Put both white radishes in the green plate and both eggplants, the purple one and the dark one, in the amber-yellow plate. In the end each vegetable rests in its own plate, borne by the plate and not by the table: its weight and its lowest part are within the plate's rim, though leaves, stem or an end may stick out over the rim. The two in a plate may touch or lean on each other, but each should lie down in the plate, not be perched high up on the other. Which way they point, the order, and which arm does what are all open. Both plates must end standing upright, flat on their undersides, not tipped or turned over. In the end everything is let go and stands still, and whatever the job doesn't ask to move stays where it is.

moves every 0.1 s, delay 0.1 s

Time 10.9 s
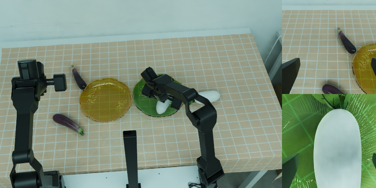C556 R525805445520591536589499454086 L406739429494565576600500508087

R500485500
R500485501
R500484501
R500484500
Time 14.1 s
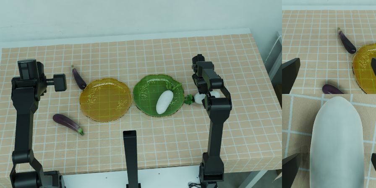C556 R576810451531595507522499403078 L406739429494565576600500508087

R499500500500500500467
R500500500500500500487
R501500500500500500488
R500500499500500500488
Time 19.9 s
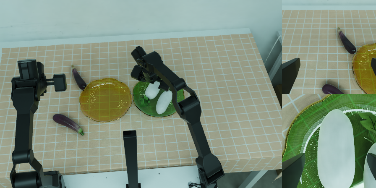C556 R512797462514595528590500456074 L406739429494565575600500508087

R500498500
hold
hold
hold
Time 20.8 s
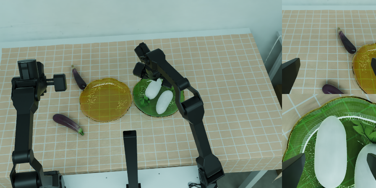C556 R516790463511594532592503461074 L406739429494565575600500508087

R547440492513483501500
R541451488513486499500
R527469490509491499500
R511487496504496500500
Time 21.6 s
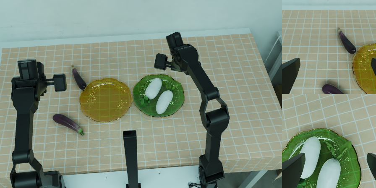C556 R535766459499587549598510484074 L406739429494565575600500508087

L500502500499499499500
L501507502498498497500
L503514503496496495500
L504521504494493492500
L505527505492490491500
L506533505490488489500
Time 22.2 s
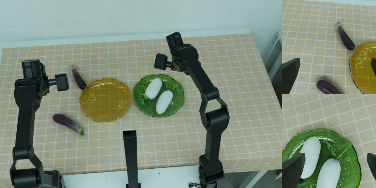C556 R535766459499587549598510484074 L407745430494571571599493515087

L507538504489486489500
L508541502488484489500
L508542500488482490500
L509543498487481491500
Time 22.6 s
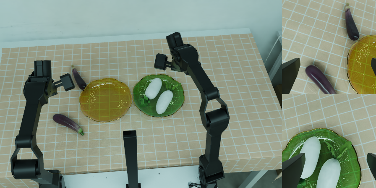C556 R535766459499587549598510484074 L410761431491582557591484537087

L509543495487480492500
L509543493488480494500
L508541491489480495500
L507539490490480497500
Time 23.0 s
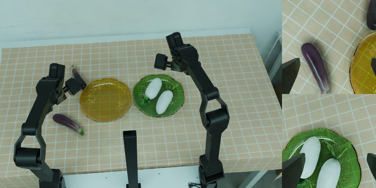C556 R535766459499587549598510484074 L413778428486591538576485563087

L506535489491481499500
L505531488492483500500
L504527489493485501500
L504523489494487501500
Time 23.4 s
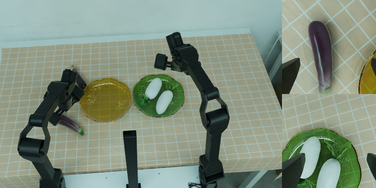C556 R535766459499587549598510484074 L415791423479595522557494582087

L503518491496489502500
L502513494498492501500
L501508497499496501500
L500503499
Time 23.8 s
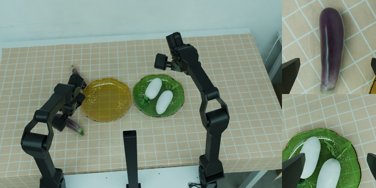C556 R535766459499587549598510484074 L416798419474595514545499589087

hold
hold
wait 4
L498509502
L492528506500501500500
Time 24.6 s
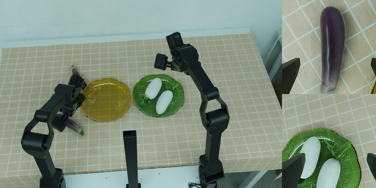C556 R535766459499587549598510484074 L416799419473595514545500589087

L487543506
L488538504499502500500
L495518501
L500503501
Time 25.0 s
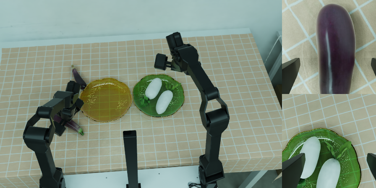C556 R535766459499587549598510484074 L412812421474595514546500589087

hold
hold
hold
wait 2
L500500500500500500460
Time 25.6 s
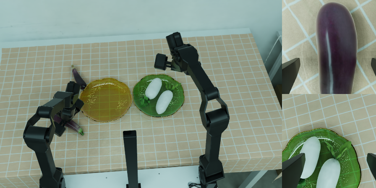C556 R535766459499587549598510484074 L412812421474596513547500588087

L500500500500500500460
L500500500500500500460
L500500500500500500467
L500500500500500500480
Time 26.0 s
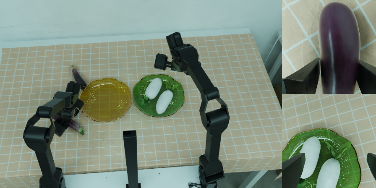C556 R535766459499587549598510484074 L412812421474596513547500588036

L500500500500500500484
L500500500500500500486
L500500500500500500487
L500500500500500500487
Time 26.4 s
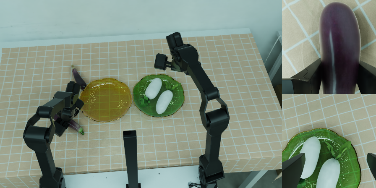C556 R535766459499587549598510484074 L412812421474596513547500588030

L499494500
L500488500
L501485500501496500490
L500486500500492500490
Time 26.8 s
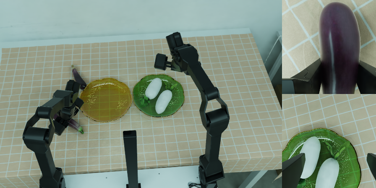C556 R535766459499587549598510484074 L412809421474596513546500589030

L500486500500490500490
L500485500500490500490
L500486500500490500490
L500486499500490500490
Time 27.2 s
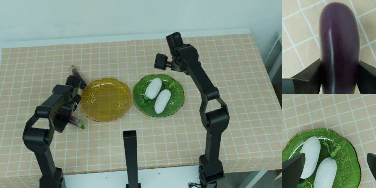C556 R535766459499587549598510484074 L412803421472595510534500594030

L500492499500494501490
L500498500
hold
hold
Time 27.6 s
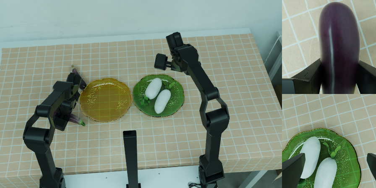C556 R535766459499587549598510484074 L412800421470595508527500596030

hold
L504499505500503500490
L515497517499511499490
L530495532500521499490
L543493542500529500490
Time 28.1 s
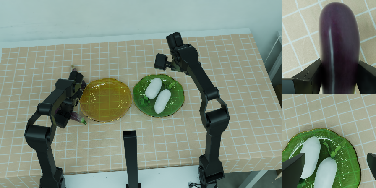C556 R535766459499587549598510484074 L416800426472595511536500593030

L553493545500533500490
L557494543500534500490
L555497535501532501490
L547498527501526501490
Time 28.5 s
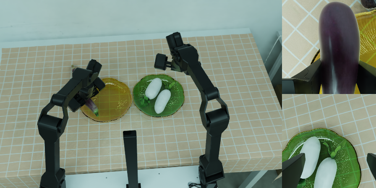C556 R535766459499587549598510484074 L437798443480596522573500568030

L530499516501516501490
L512500507500506500490
L502501501
hold
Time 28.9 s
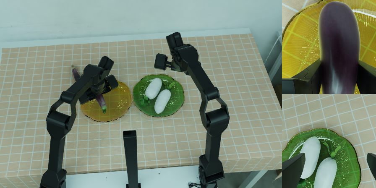C556 R535766459499587549598510484074 L447798449484595526585500552030

hold
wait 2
L501512501
L501533502
L500539501
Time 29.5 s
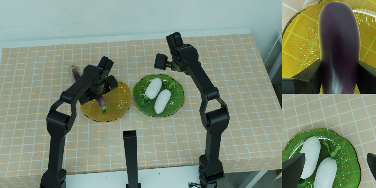C556 R535766459499587549598510484074 L447801449484595526585500552029

L500523500
L500505500
hold
hold
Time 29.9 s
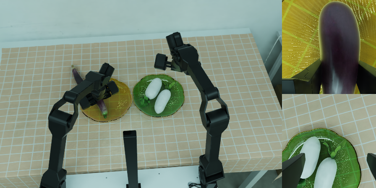C556 R535766459499587549598510484074 L447810449484595525585500552029

hold
L500500500500500500538
L500500500500500500538
L500494500500500500528
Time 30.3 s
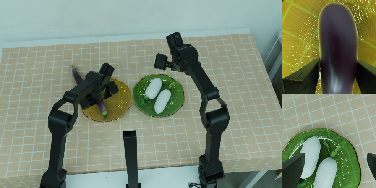C556 R535766459499587549598510484074 L447810449484595525585500552049

L500488500500500500507
L500485500
L500484500
L500485500
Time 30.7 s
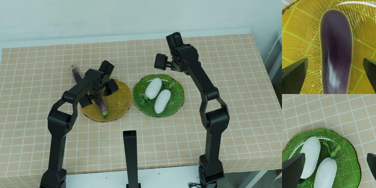C556 R535766459499587549598510484074 L447805449484595525585500552067

L500485500
L500491500
L500497500
hold
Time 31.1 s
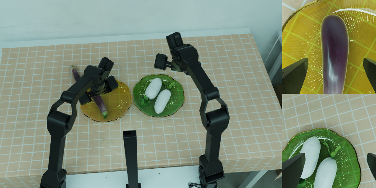C556 R535766459499587549598510484074 L447800449484595525585500552067

hold
L494499509501501500500
L479496530504501499500
L459492552507502499500
L444490562509503500500
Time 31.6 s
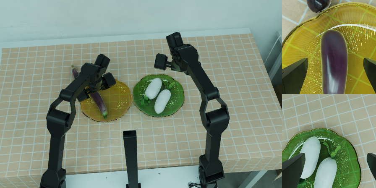C556 R535766459499587549598510484074 L442800457486595528586497552067

L442491555509503501500
L458493535506502501500
L481496515503501501500
L497500503
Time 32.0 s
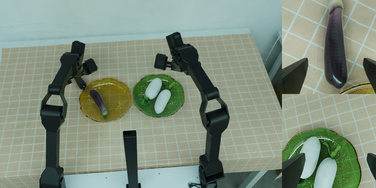C556 R535766459499587549598510484074 L422797475486592538587493549067

L502501500
hold
hold
hold
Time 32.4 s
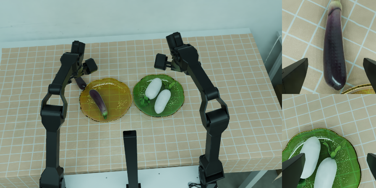C556 R535766459499587549598510484074 L423797476487591538587493548067

hold
L499514506
L496543516500497500500
L494552517499496500500
L497532509
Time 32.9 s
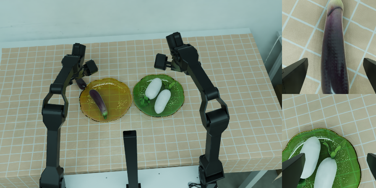C556 R535766459499587549598510484074 L422807479486591538587493549067

L499507502
L500497501
hold
hold
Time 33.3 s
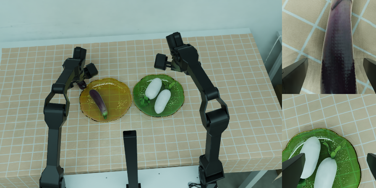C556 R535766459499587549598510484074 L421812480485592537586493551067

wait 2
L500500500501500500460
L500500500501500500460
L500501500500500500464
L500501500500500500482
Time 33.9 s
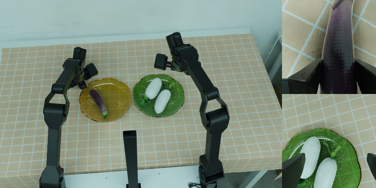C556 R535766459499587549598510484074 L421812480485591538586493551033

L500501500500500500485
L500501500500500500485
L499495501500500500485
L497491502
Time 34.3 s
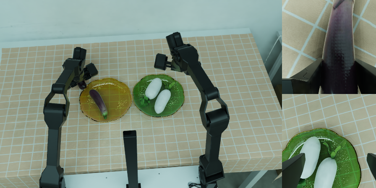C556 R535766459499587549598510484074 L421812480485591538586493551031

L497489502
L497488501
L499488500
L499488499
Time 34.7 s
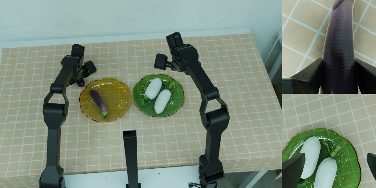C556 R535766459499587549598510484074 L420808481485592537585493552031

L499487500
L500488500
L500488500
L499488500
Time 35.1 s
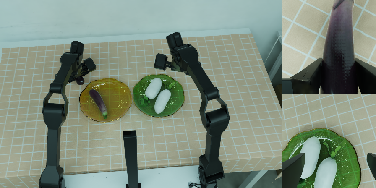C556 R535766459499587549598510484074 L420803481485592537585493551031

L499492500
L500496500
hold
hold
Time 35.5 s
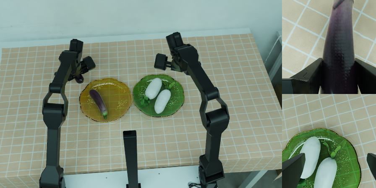C556 R535766459499587549598510484074 L420801481485591537585493551031

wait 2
L508499497500501500490
L529497488500503500490
L554495475499505499490
L571493461499506499490
L576493450500507499490
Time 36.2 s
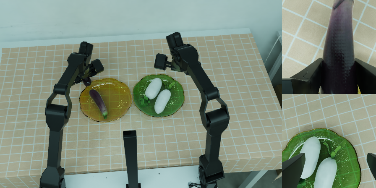C556 R535766459499587549598510484074 L434799474487592537588493547031

L571495443500507500490
L559497442500507500490
L542498451500506500490
L524500468500503500490
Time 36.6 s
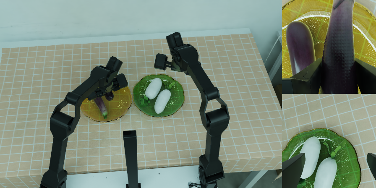C556 R535766459499587549598510484074 L460797452491592539592493537031

L509500487
hold
hold
hold
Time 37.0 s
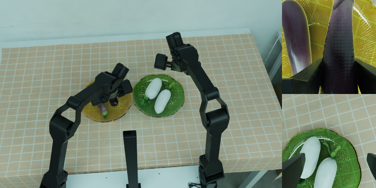C556 R535766459499587549598510484074 L464796446492592539593493536031

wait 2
L502514502
L504540504
L503548503
L501529500
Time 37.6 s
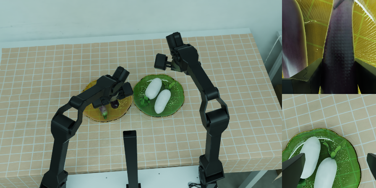C556 R535766459499587549598510484074 L465805447491592539593493536031

L501506500
hold
hold
hold
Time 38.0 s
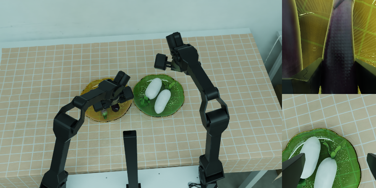C556 R535766459499587549598510484074 L465810447491592539593493536031

hold
L500500500500500500520
L500500500500500500520
L500494500500500500516
L499488499
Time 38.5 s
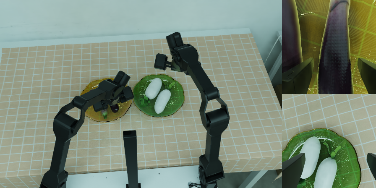C556 R535766459499587549598510484074 L465810447491592539593493536052

L499484500
L499484500
L499485500
L499485499
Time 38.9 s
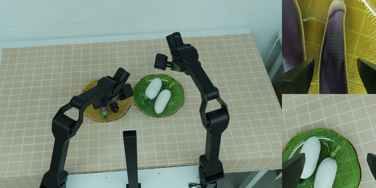C556 R535766459499587549598510484074 L465804447491592539593493536052

L500491499
L500497500
hold
hold
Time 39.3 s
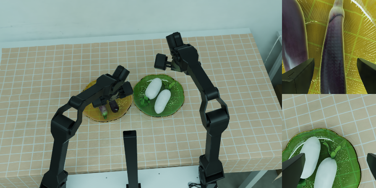C556 R535766459499587549598510484074 L465801447491592539593493536052

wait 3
L492490502501501500500
L472467506504504498500
L445440507508506498500
L427423502512508499500
L425422492514508501500
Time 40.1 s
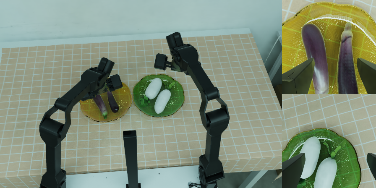C556 R535766459499587549598510484074 L450785449496589546594488531052

L436435484513507502500
L459459486509504502500
L484484493503502501500
L497498498
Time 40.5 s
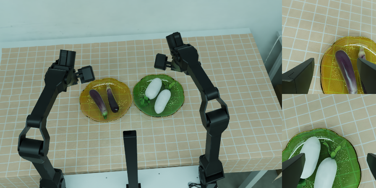C556 R535766459499587549598510484074 L428762446499580559597485521052

hold
hold
hold
hold
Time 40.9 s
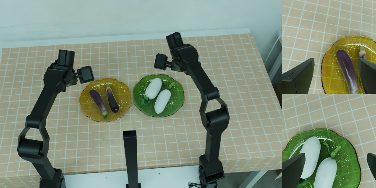C556 R535766459499587549598510484074 L428762445500581559597485521052

hold
hold
hold
hold
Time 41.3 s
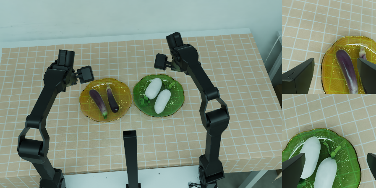C556 R535766459499587549598510484074 L428762445500581559597485521052

hold
hold
hold
hold
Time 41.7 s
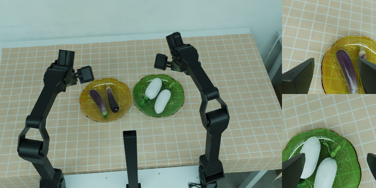C556 R535766459499587549598510484074 L428762445500581559597485521052

hold
hold
hold
hold
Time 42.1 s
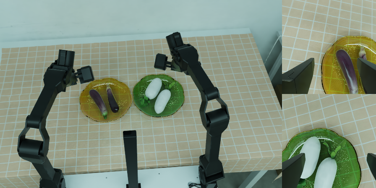C556 R535766459499587549598510484074 L428762445500581559597485521052

done
